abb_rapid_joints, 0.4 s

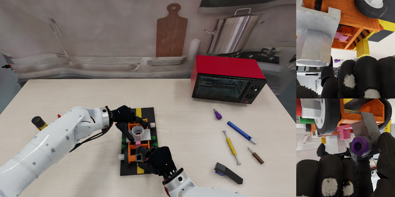R joints -64 -50 -2 -93 -33 27 -55, 344 32 100, 11 88 -46, -92 -8 -38, 22, tips -4 -137 192, 3 -171 187, -4 -127 90, 6 -125 86, 10 -127 69. L joints 59 -58 -45 -75 57 -38 -3, 459 48 98, -34 -37 -86, 76 -65 -1, 59, tips -46 121 192, -38 192 188, -11 134 94, -1 132 79, 10 126 67. Camera 93 -15 699, 68 1 -73, 0 -100 -2
T_ROB_R: MoveAbsJ [-63.7,-50.2,-1.5,-93.4,-32.8,27.1,-55.1], vmax, fine, tool0;
T_ROB_R: g_MoveTo 21.8;
T_ROB_R: Set_thumb [-3.6,-137.4,192.0];
T_ROB_R: Set_index [2.6,-171.4,186.6];
T_ROB_R: Set_middle [-3.8,-127.0,90.3];
T_ROB_R: Set_ring [6.4,-125.2,85.7];
T_ROB_R: Set_little [10.3,-126.8,69.3];
T_ROB_L: MoveAbsJ [59.0,-58.5,-44.9,-74.8,57.0,-37.6,-3.1], vmax, fine, tool0;
T_ROB_L: g_MoveTo 58.8;
T_ROB_L: Set_thumb [-46.4,120.6,191.9];
T_ROB_L: Set_index [-37.6,191.7,188.2];
T_ROB_L: Set_middle [-11.0,133.8,94.4];
T_ROB_L: Set_ring [-1.4,131.8,79.4];
T_ROB_L: Set_little [9.8,125.8,67.1];

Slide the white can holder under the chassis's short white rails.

T_ROB_R: g_MoveTo 0.0;
T_ROB_R: Set_thumb [-3.6,-137.4,192.1];
T_ROB_R: Set_index [2.5,-171.6,186.8];
T_ROB_R: Set_middle [-3.8,-127.0,90.2];
T_ROB_R: Set_little [10.3,-126.7,69.4];
T_ROB_L: MoveAbsJ [58.7,-58.2,-45.0,-75.2,56.5,-37.7,-3.5], vmax, fine, tool0;
T_ROB_L: g_MoveTo 61.4;
T_ROB_L: Set_thumb [-46.2,120.8,191.9];
T_ROB_L: Set_index [-37.4,191.5,188.2];
T_ROB_L: Set_middle [-10.9,133.8,94.4];
